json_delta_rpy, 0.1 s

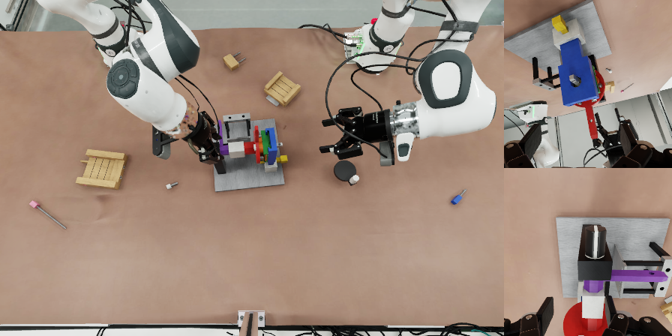R 507 -80 231, -5 33 -94, -99 -13 0, 61. L 497 204 278, -8 -86 -51, 96 -21 20, 89. Camera 827 30 932, -34 -2 -94, 0 100 -2

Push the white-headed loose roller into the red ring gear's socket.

{"right": {"position": {"x": 3.8, "y": -12.5, "z": 0.5}, "rotation": {"roll": -0.6, "pitch": -0.2, "yaw": 0.7}, "grip": 0.43}, "left": {"position": {"x": 2.2, "y": 10.1, "z": -0.9}, "rotation": {"roll": 1.9, "pitch": -0.6, "yaw": -1.2}, "grip": 0.99}}
